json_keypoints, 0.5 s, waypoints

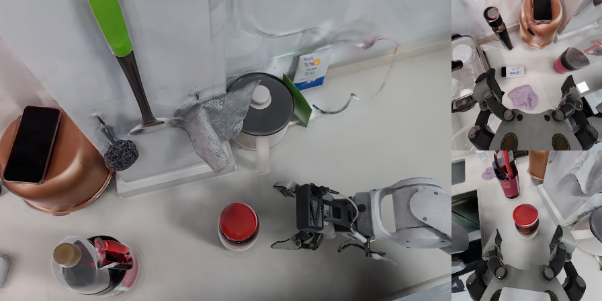R 354 -137 200, 32 85 -41, 94 -35 0, 103. L 355 446 303, 74 -30 -60, -38 -93 -1, 121. Camera 234 -10 866, 38 -11 -92, -28 -96 0
{"right": {"points": [315.8, -239.2, 249.3, 296.3, -115.1, 200.2, 411.8, -158.4, 199.8]}, "left": {"points": [265.9, 482.0, 374.8, 328.5, 381.1, 302.5, 381.9, 511.2, 303.9]}}

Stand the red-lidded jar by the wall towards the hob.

{"right": {"points": [325.0, -207.1, 215.4, 304.1, -82.8, 166.7, 420.8, -125.6, 166.0]}}
